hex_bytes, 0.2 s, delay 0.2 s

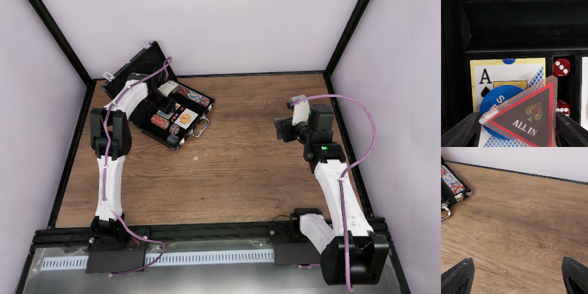R 208 691 492, -26 52 82, 95 0 30, 70. L -239 875 688, 21 93 29, 83 -2 -55, 57. Camera 923, -1 87 49, 100 1 0

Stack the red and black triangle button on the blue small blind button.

80080080080080080036C8008008008008008007C9
